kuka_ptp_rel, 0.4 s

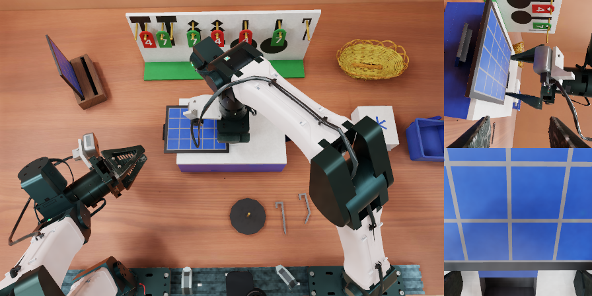R joints 37 127 109 -72 1 -53, 347 7 94, 2 -1 -100, 100 -1 2, 81. L joints 27 73 13 19 75 -52, 260 205 143, 63 -76 -16, 11 -11 99, 44. Camera 56 26 795, 32 1 -95, -1 -100 -1

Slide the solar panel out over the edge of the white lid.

R: PTP_REL {A1 0.03, A2 0.16, A3 0.24, A4 -0.09, A5 -0.01, A6 0.02}
R: GRIP(80.3)
L: PTP_REL {A1 0.00, A2 0.00, A3 0.13, A4 0.00, A5 0.00, A6 0.00}
L: GRIP(43.8)
